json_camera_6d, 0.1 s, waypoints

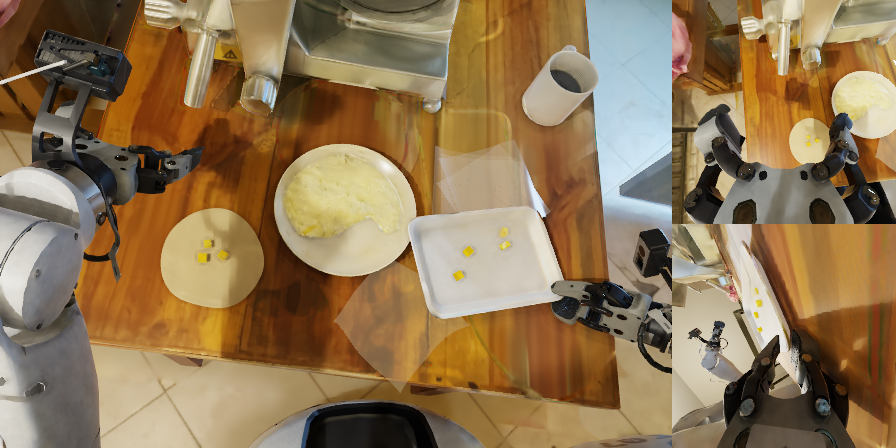R 321 98 736, -78 -28 56, 29 63 72, 15. L -216 -96 565, 10 -50 86, 97 26 4, 120. Camera 698, 11 -36 -93
{"right": {"position": [0.321, 0.098, 0.736], "rotation": [0.551, -0.723, 0.417, 0.287, 0.633, 0.719], "gripper": 0.015}, "left": {"position": [-0.216, -0.096, 0.565], "rotation": [0.240, -0.824, -0.513, 0.965, 0.259, 0.036], "gripper": 0.120}}

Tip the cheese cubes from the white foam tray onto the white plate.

{"right": {"position": [0.321, 0.098, 0.736], "rotation": [0.552, -0.720, 0.420, 0.287, 0.637, 0.716], "gripper": 0.016}, "left": {"position": [-0.216, -0.096, 0.565], "rotation": [0.240, -0.824, -0.513, 0.965, 0.259, 0.036], "gripper": 0.120}}
